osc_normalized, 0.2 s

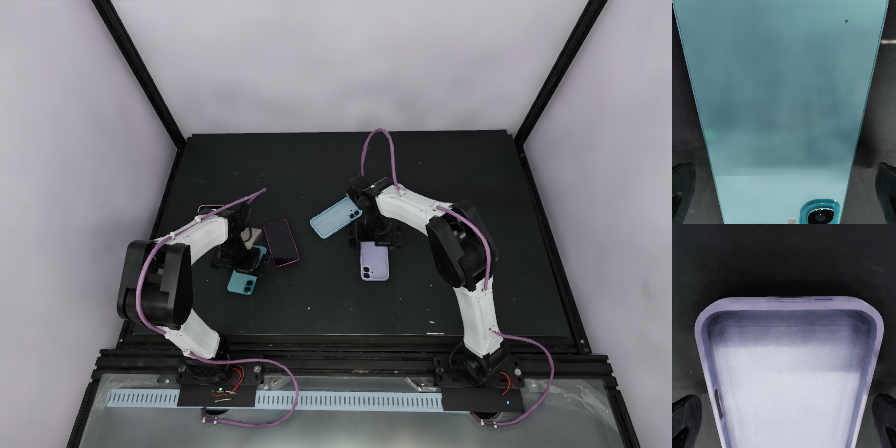R 326 -74 22, -1 0 -100, 0 -100 0, 93. L 252 278 21, -2 0 -100, -20 -98 0, 93. Camera -156 -1 940, 52 3 -86, 1 -100 -3

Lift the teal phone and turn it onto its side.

[0.000, 0.000, 0.000, 0.000, 0.000, 0.000, -1.00, 0.000, -0.001, -0.024, 0.000, 0.000, -0.004, -1.00]
